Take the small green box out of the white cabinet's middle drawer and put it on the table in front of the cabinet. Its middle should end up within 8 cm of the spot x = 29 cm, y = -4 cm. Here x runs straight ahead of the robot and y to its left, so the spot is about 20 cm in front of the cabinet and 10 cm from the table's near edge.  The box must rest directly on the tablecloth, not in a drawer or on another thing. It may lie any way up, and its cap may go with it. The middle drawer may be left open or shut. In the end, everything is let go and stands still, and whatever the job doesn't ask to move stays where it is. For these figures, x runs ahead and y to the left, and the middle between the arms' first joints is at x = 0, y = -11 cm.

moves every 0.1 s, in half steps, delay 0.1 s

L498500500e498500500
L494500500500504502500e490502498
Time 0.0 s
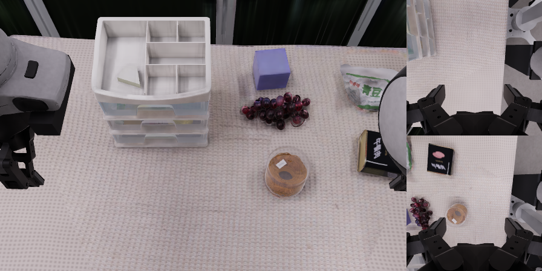C563 R567630307498600501496501400085e565546188 L444632310502600497497497400085e437546193

L488498499502508506500e478504495
L484498499504512508500e466506492
L480498499504514510500e453508490
L476502503505518512500e444510495
L474504507505522514500e434510501
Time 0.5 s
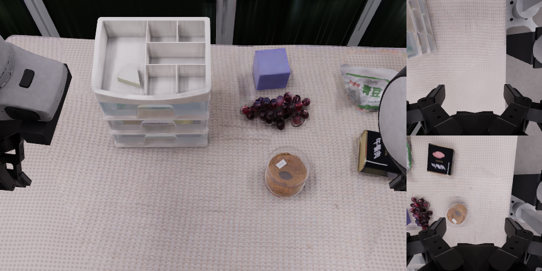C563 R567630307498600501496501400085e565546188 L439631310493600500485499401085e429547192

L475506511507524514500e426514502
L475510513509526514500e420518506
L479516519509530514500e413522514
L485522525509532516500e409524524
L492528532509534516500e408524538
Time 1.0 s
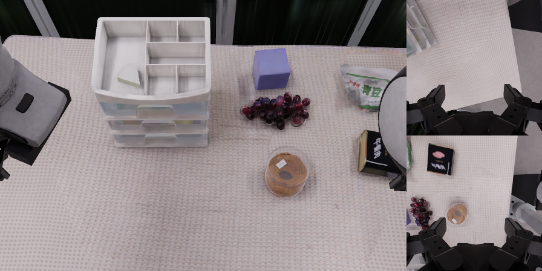C563 R567630307498600501496501400085e565546188 L433634314481598510459501409085e410552196

L502534536509534514500e408528546
L512540537509536512500e409532554
L522544539511540512500e413536564
L532550539510540510500e419538570
L544556536510540510500e428540580
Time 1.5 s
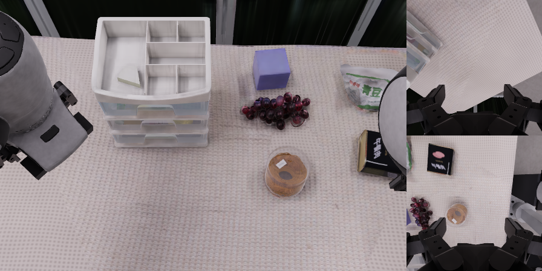C563 R567630307498600501496501400085e565546188 L438645324476594526429501430085e389559211

L554558533510540508500e438540587
L565558527510540508500e448540591
L567558519508538506500e458540588
L571558513508536504500e468538588
L572554507508534504500e476538583
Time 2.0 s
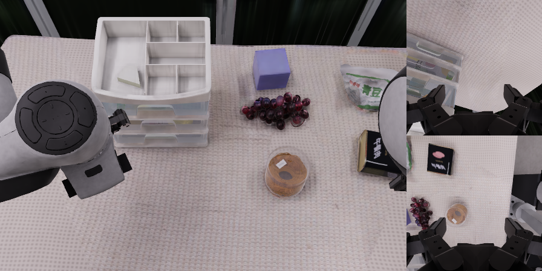C563 R567630307498600501496501400085e565546188 L455660329483589541408500461085e377568231

L568550501506532502500e484534577
L564544495506528502500e489532569
L554538495506524500500e495526556
L546532492504520500500e498522544
L532522492502514500500e500516532
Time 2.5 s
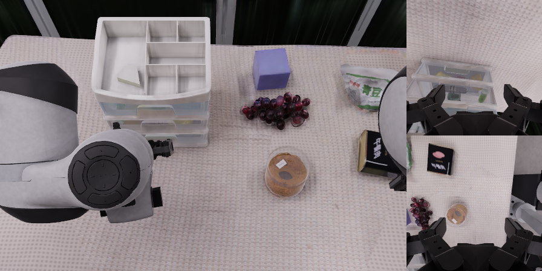C563 R567630307498600501496501400085e565546188 L471671328493587549401500486085e374575247

L518512497502508500500e499510518
L504504500e498506506
hold
hold
hold
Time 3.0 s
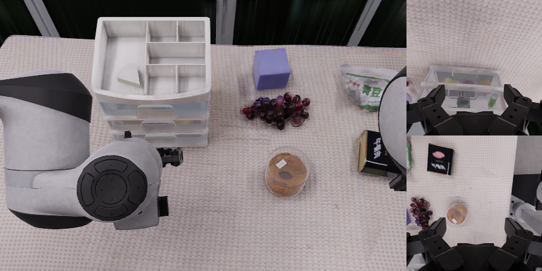C563 R567630307498600501496501400085e565546188 L473672327495587550401500489085e374577251

hold
L503508512500502500460
L505518522502504500460
L512532539502508500460
L516538545504510502460
L517542555504512502467
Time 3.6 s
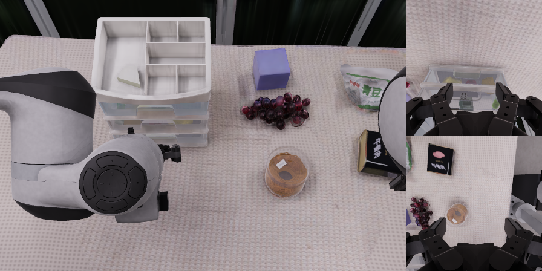C563 R567630307498600501496501400085e565546188 L474677334497586551400500495053e375579256

L515542557504512500477
L508526538502508498487
L504516532
L504510534
L504512538
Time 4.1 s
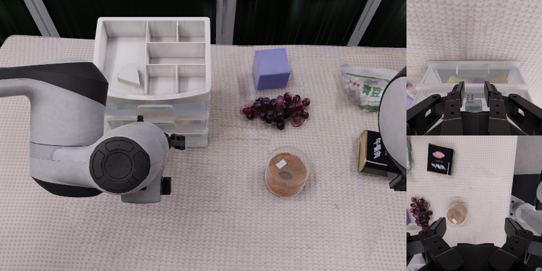C563 R567630307498600501496501400085e565546188 L476684344500585553400500500030e378582266

L505510530
L503504512500500502540
L498502504500500502540
L500502502500500500540
L496502504500500500540
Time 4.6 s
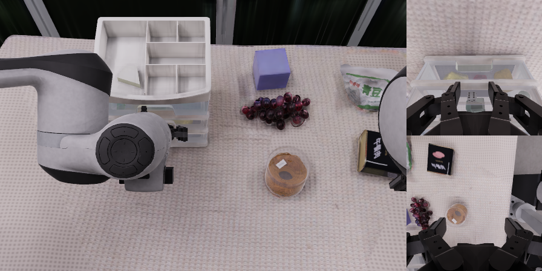C563 R567630307498600501496501400085e565546188 L477685347500585553400500501047e379583269

L496502504500500500534
L494498506502498502531
L494498496502498502531
L495498484500498502531
L494500460500500500532
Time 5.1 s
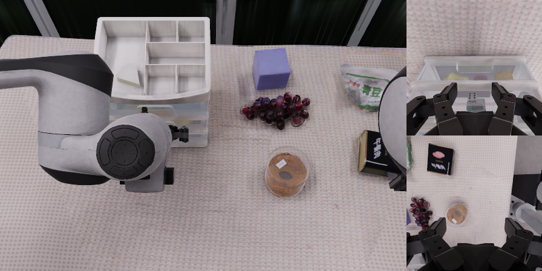C563 R567630307498600501496501400085e565546188 L477685346501585553400500501053e379583268

L493498444500500500531
L493498434500498500531
L493498438500498502531
L494500462502498502531e505476482
L493500470502498502531e505476484
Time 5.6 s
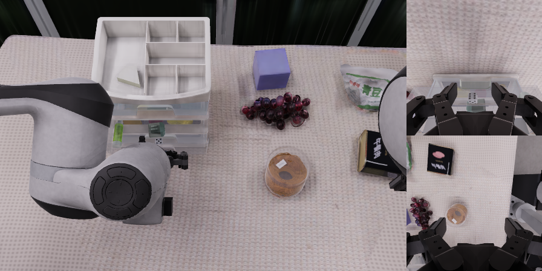C563 R567630307498600501496501400085e565546188 L477685331501585553400500501053e377581263

L493498472500498502531
L492498468500498502531
L493500472500498500531
L493500486502498500532
L492500490500498502532
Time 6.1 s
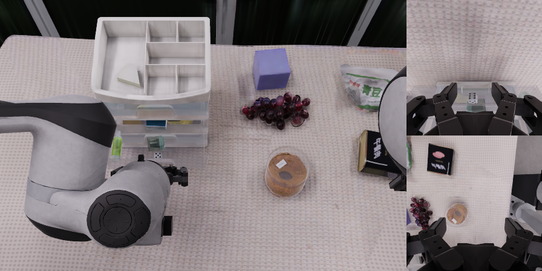C563 R567630307498600501496501400085e565546188 L477685325501585553400501501053e377578259

L492498490500498502532e510480490
L491498486500498502532e510478490
L493500486500498502532
L491500488500498502532
L492498494500498500483
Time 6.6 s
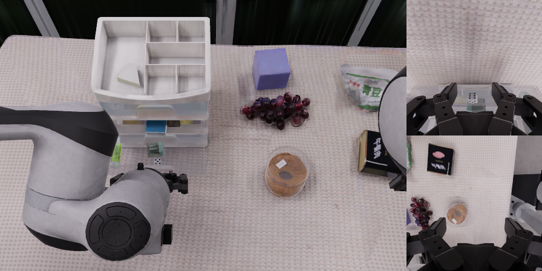C563 R567630307498600501496501400085e565546188 L477685322501585553400500501053e378575258

L492494496500498500482
L492496500500498502483e506486490
L492496504e508486494
L492498504
L494498504
